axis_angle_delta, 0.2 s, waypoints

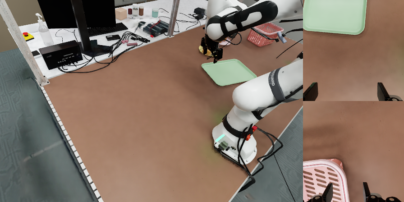R 562 -693 215, 3 -2 -100, 96 -27 3, 49. L 338 351 253, -7 -30 -95, -97 25 0, 89. Camera -44 1165 767, 47 -48 -75, -63 -77 10

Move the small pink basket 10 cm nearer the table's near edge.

right position: -2.9 -6.5 2.0; rotation: 0.27 0.38 0.88 5.0; gripper: 5.0
left position: 0.0 0.0 0.0; rotation: -0.43 -0.72 -0.55 0.1
